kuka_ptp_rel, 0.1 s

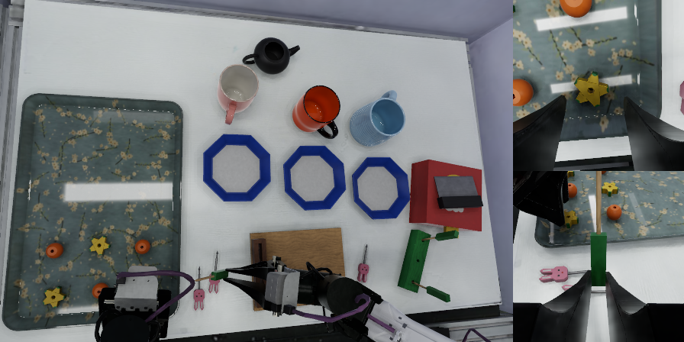R joints 56 107 39 60 -25 -5, 199 119 89, 14 98 -14, 99 -14 2, 13. L joints -12 31 21 -42 -3 -5, 163 281 45, 61 -6 -79, -10 -99 0, 56. Camera 300 200 708, 15 -21 -97, -2 -98 21

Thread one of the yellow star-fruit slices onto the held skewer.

R: PTP_REL {A1 0.01, A2 -0.12, A3 0.17, A4 -0.38, A5 -0.27, A6 0.19}
R: GRIP(0.0)
L: PTP_REL {A1 -0.05, A2 -0.33, A3 -1.11, A4 0.97, A5 0.01, A6 0.13}
L: GRIP(55.8)
